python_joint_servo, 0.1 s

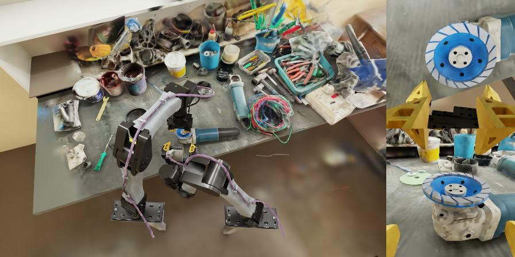R joints 70 128 43 69 74 10, 279 73 70, 99 -7 -8, -7 -99 8, 92. L joints -26 111 97 -78 0 -24, 322 73 139, -3 3 -100, -4 -100 -2, 38. Camera -120 -10 964, 48 3 -88, 5 -100 -1
right.servo_j([1.226, 2.230, 0.752, 1.205, 1.286, 0.180])
right.gripper.move(0.092)
left.servo_j([-0.457, 1.942, 1.701, -1.369, -0.008, -0.413])
left.gripper.move(0.038)

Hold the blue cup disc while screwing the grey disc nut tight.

right.servo_j([1.253, 2.173, 0.720, 1.228, 1.297, 0.183])
right.gripper.move(0.093)
left.servo_j([-0.455, 1.917, 1.702, -1.367, 0.002, -0.408])
